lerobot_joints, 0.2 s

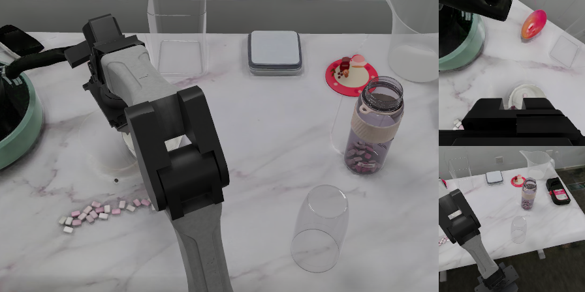R joints 6 113 92 -42 0 -11, 442 38 84, 44 5 -90, 27 -96 8, 7. Camera -285 103 941, 59 -19 -79, -31 -95 0
{"j1.pos": 6.0, "j2.pos": 113.2, "j3.pos": 91.8, "j4.pos": -42.2, "j5.pos": 0.0, "j6.pos": -10.7, "grip.pos": 9}

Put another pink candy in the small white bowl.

{"j1.pos": -1.3, "j2.pos": 108.1, "j3.pos": 78.5, "j4.pos": -22.7, "j5.pos": -0.1, "j6.pos": -3.4, "grip.pos": 0}
